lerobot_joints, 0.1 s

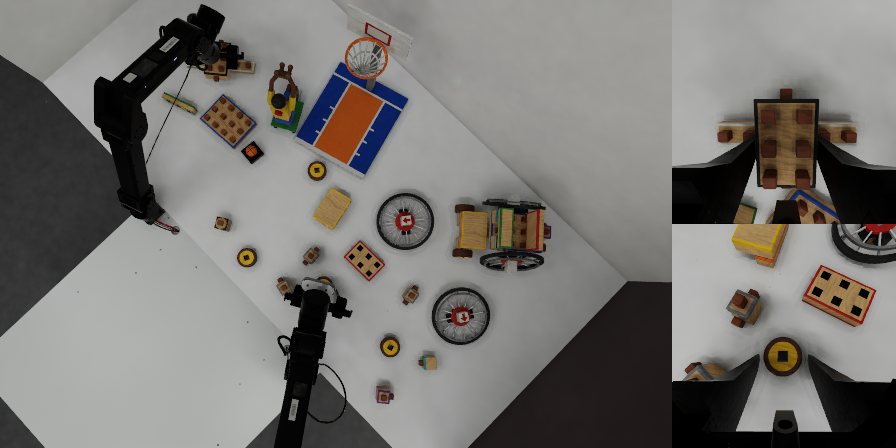R joints 34 48 25 -33 5 4, 190 -187 24, 45 25 -86, 49 -87 0, 64. L joints 19 118 93 -49 -5 -20, 425 464 34, 20 17 -97, 64 -77 0, 63. Camera 244 -179 1233, 8 7 -99, 71 -70 0
{"right_j1.pos": 34.2, "right_j2.pos": 48.0, "right_j3.pos": 24.6, "right_j4.pos": -33.5, "right_j5.pos": 4.5, "right_j6.pos": 3.7, "right_grip.pos": 73, "left_j1.pos": 19.1, "left_j2.pos": 118.2, "left_j3.pos": 92.9, "left_j4.pos": -49.2, "left_j5.pos": -4.6, "left_j6.pos": -19.9, "left_grip.pos": 72}

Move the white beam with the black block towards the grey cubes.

{"right_j1.pos": 35.1, "right_j2.pos": 42.4, "right_j3.pos": 28.3, "right_j4.pos": -43.0, "right_j5.pos": 4.7, "right_j6.pos": 4.6, "right_grip.pos": 73, "left_j1.pos": 18.3, "left_j2.pos": 115.6, "left_j3.pos": 94.5, "left_j4.pos": -52.7, "left_j5.pos": -4.2, "left_j6.pos": -19.0, "left_grip.pos": 25}
